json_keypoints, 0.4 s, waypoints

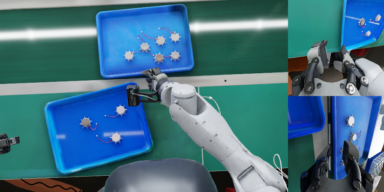R 493 -16 48, 54 41 -73, 79 4 61, 28. L 276 425 140, 23 -41 -88, 18 -87 45, 28. Camera 191 12 1294, 18 -1 -98, -5 -100 0
{"right": {"points": [428.0, -65.0, 136.0, 474.4, -17.1, 33.4, 512.3, -15.3, 62.6]}, "left": {"points": [248.6, 474.4, 246.1, 280.5, 404.1, 151.1, 271.9, 446.4, 129.3]}}

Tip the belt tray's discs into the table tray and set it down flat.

{"right": {"points": [437.1, -64.7, 109.7, 484.1, -16.5, 7.7, 521.6, -14.3, 37.1]}, "left": {"points": [248.5, 474.3, 246.2, 280.5, 404.5, 150.9, 272.0, 446.0, 129.5]}}
